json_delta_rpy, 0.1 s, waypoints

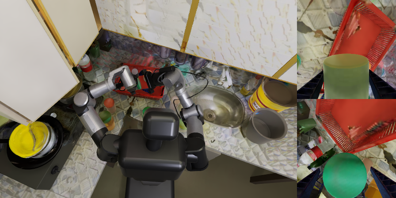R 486 100 224, 31 67 -68, -63 -39 -67, 103. L 469 161 206, 37 5 -93, 87 32 37, 82. Camera -193 20 1269, 47 1 -88, 5 -100 1

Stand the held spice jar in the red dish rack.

{"right": {"position": {"x": -1.3, "y": 4.9, "z": -1.5}, "rotation": {"roll": -0.1, "pitch": 0.0, "yaw": 0.0}, "grip": 1.00}, "left": {"position": {"x": 0.1, "y": -0.1, "z": -0.3}, "rotation": {"roll": 0.0, "pitch": 0.1, "yaw": 0.4}, "grip": 0.39}}
